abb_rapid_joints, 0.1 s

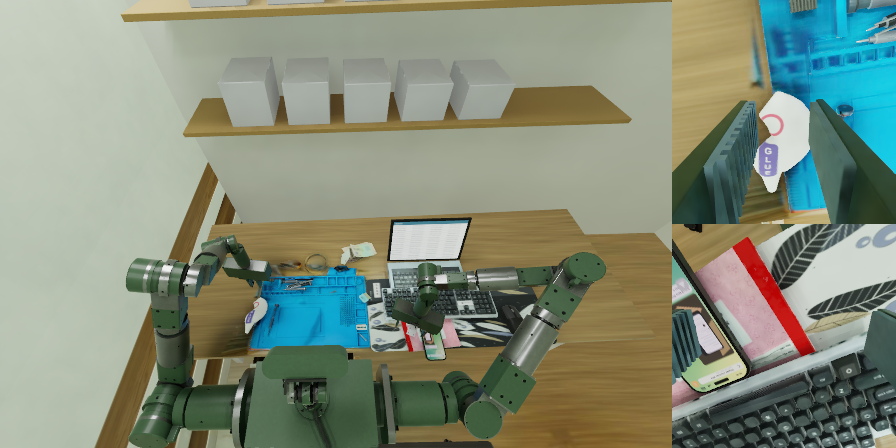R joints 35 53 -28 -129 109 69 -74, 246 -310 97, 0 1 -100, 41 91 0, 85. L joints -71 107 97 -118 -26 -47 -153, 419 262 125, 1 0 -100, -15 -99 -1, 27. Camera -78 -70 1114, 62 1 -78, -1 -100 -3
T_ROB_R: MoveAbsJ [35.0,53.4,-28.0,-128.8,109.3,69.2,-74.2], vmax, fine, tool0;
T_ROB_R: g_MoveTo 85.3;
T_ROB_L: MoveAbsJ [-70.9,107.2,97.1,-117.5,-25.5,-47.3,-152.5], vmax, fine, tool0;
T_ROB_L: g_MoveTo 26.9;

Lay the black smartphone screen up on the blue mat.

T_ROB_R: MoveAbsJ [38.9,40.0,-31.7,-131.3,108.8,74.2,-96.9], vmax, fine, tool0;
T_ROB_R: g_MoveTo 85.6;
T_ROB_L: MoveAbsJ [-70.7,107.8,98.6,-117.0,-26.8,-48.3,-150.6], vmax, fine, tool0;
T_ROB_L: g_MoveTo 26.2;
